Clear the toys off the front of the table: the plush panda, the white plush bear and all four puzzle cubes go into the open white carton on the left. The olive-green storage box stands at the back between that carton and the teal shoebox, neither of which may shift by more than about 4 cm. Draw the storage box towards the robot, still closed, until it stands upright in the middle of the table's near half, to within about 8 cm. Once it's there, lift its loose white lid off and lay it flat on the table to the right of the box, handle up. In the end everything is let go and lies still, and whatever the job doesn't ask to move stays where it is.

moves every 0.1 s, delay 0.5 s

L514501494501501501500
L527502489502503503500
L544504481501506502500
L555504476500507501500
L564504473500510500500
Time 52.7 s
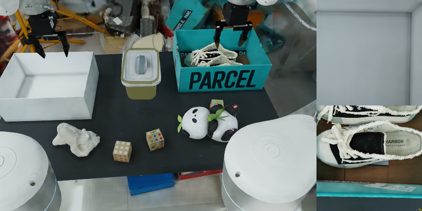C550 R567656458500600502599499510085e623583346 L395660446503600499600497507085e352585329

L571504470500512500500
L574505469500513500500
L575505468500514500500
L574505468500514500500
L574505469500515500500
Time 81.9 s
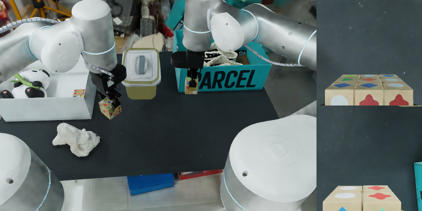C550 R527680428500600500504500600049e622590349 L449678400500600499577499436055e349604328

R439481506 L430495528500479500490
R439484506500498500490 L434508527500481500490
R446491505 L449533520500484500490
R454498504 L462552513500485500490
R472506502 L480563503498489499490
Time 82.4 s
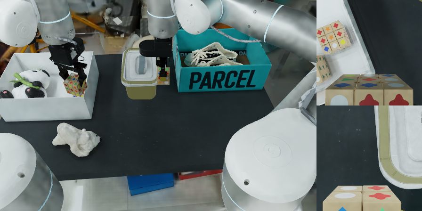C550 R499669431500600500502500600049e606586367 L418664413500600500596500471055e344598314

R484512502 L491563499498493499490
R495509501 L497548497498497500490
R500505500 L500534496
L501520499
L500514499
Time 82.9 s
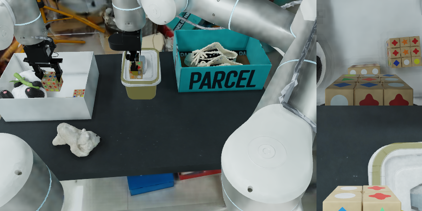C550 R474665433500600500500500600049e588585380 L393676425500600502600500500055e343603309

L500507500
L500502500
hold
hold
L500500501501500500515
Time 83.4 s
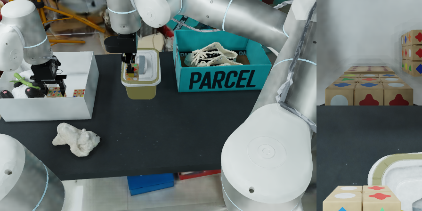C550 R471667433500600500500500600049e585586381 L391694424500600500600500505055e343612309

L500499501501500500515
L500488499500500500513
L500477499500501500500
R489498501 L501457497501515500500
R479497502500499500490 L502444492501528500500
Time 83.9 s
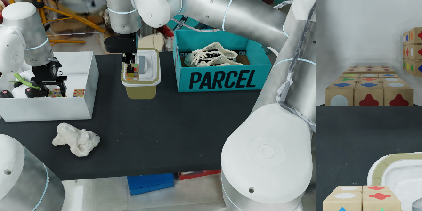C550 R471667433500600500500500600049e585586381 L391696424500600500600500505056e343612309

R457493503 L506450481501532500500
R443491505 L510462470502535500500
R430489506500498501490 L514480458501537501500
R427488506 L515489454501537501500
R425492506500498501490 L517494450500538500500
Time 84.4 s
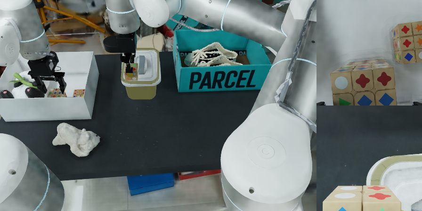C550 R469667433500600500500500600049e582586383 L392685422501600499599499489069e343607307

R424495506 L516495449500538500500
R430509505 L516497449500533501500
R435521504499499502490 L517498449500530501500
R453542504499498500490 L513504461500521500500
R467555503 L508510474501511500500
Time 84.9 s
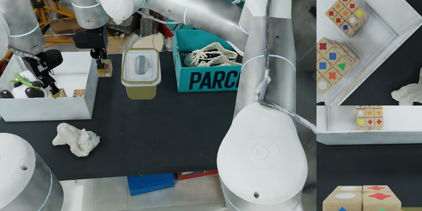C550 R441664436501600500498500600049e557589391 L398672405501600500569499428069e341599294

R487559501 L504508488500505500500
R498556500 L503504494
R504542501
R505531501
R502519500
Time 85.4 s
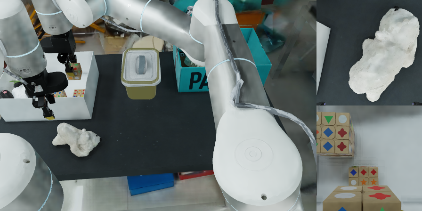C550 R411674438499600500495500600049e529596393 L405672384500600500524500403069e341599277

R502513500
R501507500
R501502500
hold
hold
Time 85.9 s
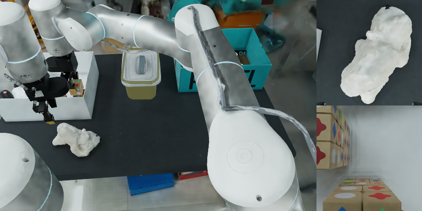C550 R408695438500600500495500600049e522601392 L406673382500600499522499402069e342600275

hold
R500499499500500501515 L505509499500507500515
R500499500500500501515 L510518498500514500515
R501489500500499500513 L517527496500524500508
R500478499 L520532496500533499500
R502455505500492501500 L521535495499535499500
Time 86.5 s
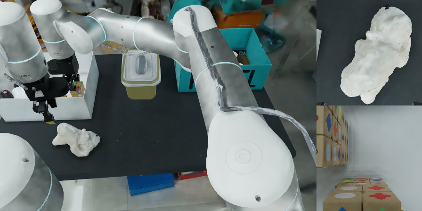C550 R409697438500600500495500600049e522601392 L406673382500600499522499402069e342600275

R507440510500484502500 L519537494499533500500
R519439525501478503500 L514533495499521500500
R532447535501474502500 L509528496499510499500
R546464544500472501500 L503525499500504499500
R550475549500469502500 L500525499
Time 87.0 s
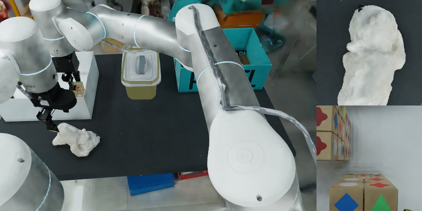C550 R410692438502600499492501600063e524600392 L411684382499600500480500402083e341605277

R556488553500469501500 L501523499
R558495553500468500500 L501521499
R558501553501468500500 L501516500
R558504552501469500500 L500512500
R560506552500471499500 L500506501
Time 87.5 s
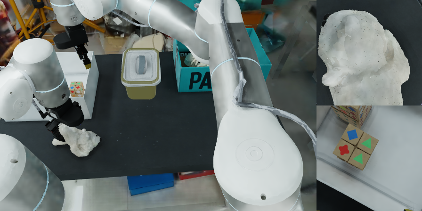C550 R424670452500600499443501582063e535594393 L415698381499600500453500412083e341612280

R559505552500474500500 L500503500
R553504548500480500500
R550504543501485500500
R535503531500491500500
R525503522500496500500
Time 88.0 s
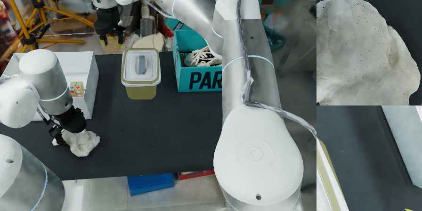C550 R451668477500600500404500528063e544591393 L416706381500600500453500412083e342616280

R510501511
R503501504
hold
hold
R498499501
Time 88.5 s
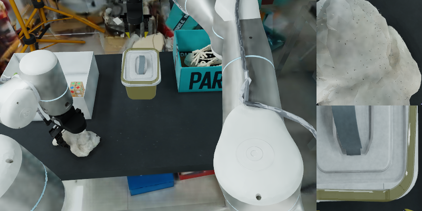C550 R473670496500600500400500495063e545592393 L416706381500600500453500412083e342616280

R498499501
hold
hold
hold
L500500500500500500460
L500500500500500500460
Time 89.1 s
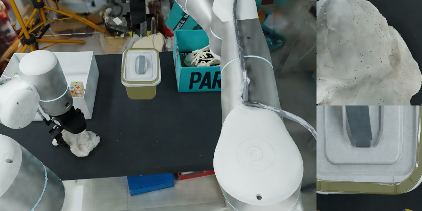C550 R475671498500600500400500494063e544592393 L416706381500600500453500412083e342617280

L500500500500500500460
L500500500500500500460
L500500500500500500460
L500500500500500500460
R500509506 L500488500
R500518512 L500476500
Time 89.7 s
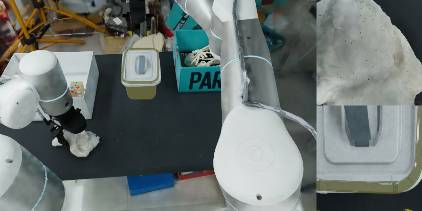C550 R475670498500600500400500494063e544592393 L416706381500600500453500412071e342617280

R502531509500502499500 L499453503
R503537506 L500437503501499500490
R508537502 L497427514502495501490
R509532500499501497500 L494426523502492502490
R508527500 L490434541503490501490
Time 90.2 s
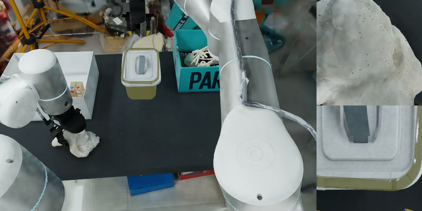C550 R474672500499600500400499493063e542593393 L416704380500600499454499411070e342615280

R508525501 L486442554503488501490
R508521500500500497500 L483456565502486501490
R508516500500500497500 L482466572502486501490
R506509500 L482477574501485500490
R505504500 L481482575500484500490
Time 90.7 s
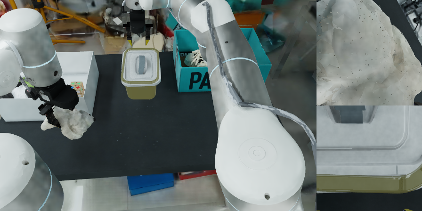C550 R473686502498600500400498496063e535597393 L415674384501600498462498407070e341598284

R502501500 L481488576500484499490
L482493577501484499490
L482507574501484500490
R502501500 L482520571500484500490
L486542557499486500490
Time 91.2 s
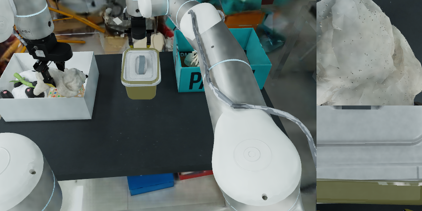C550 R474693502499600500400499496063e531599393 L406657414499600499487499401070e344589306

L489556546499487500490
L493569526498489500490
L496574515499490500490
L498571504499495500490
L499564499
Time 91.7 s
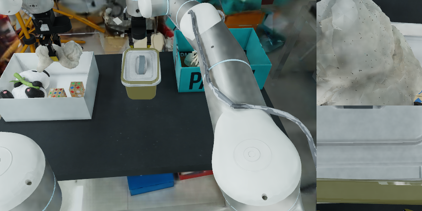C550 R475693502500600500400500496063e531599393 L396660449500600501515501401070e352590330

L501547498
L501534498
L501520500
L501514500
L501506501
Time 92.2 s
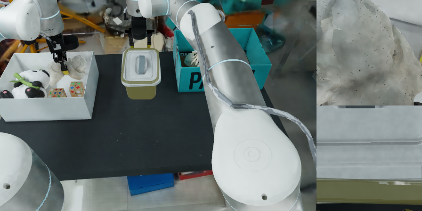C550 R475693502500600500400500496063e531599393 L393692460500600501531501405070e356604341

L501502501
hold
hold
hold
hold
